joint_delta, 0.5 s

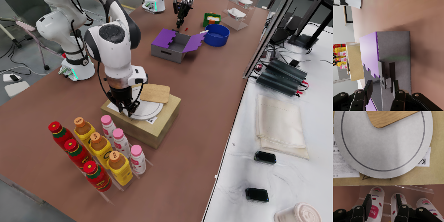R joints -7 10 -19 -115 2 125 -115, 526 -781 219, 0 -1 -100, 100 -3 0, 45. L joints -4 11 -22 -149 -107 129 -107, 363 172 115, 6 -89 -46, 2 46 -89, 35. Camera 846 -1122 841, -22 55 -80, 90 44 6

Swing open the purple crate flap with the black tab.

R502502497494505506498500 L478502484487435521506501
